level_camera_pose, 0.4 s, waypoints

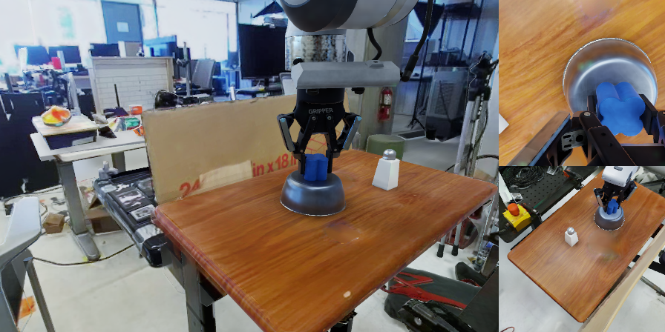R 114 179 491, 1 100 0, -100 1 -7, 45. Camera 245, 0 34 94, 100 0 0
R529545373501600500400501493045

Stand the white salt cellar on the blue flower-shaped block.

R529545373500600500400500493063
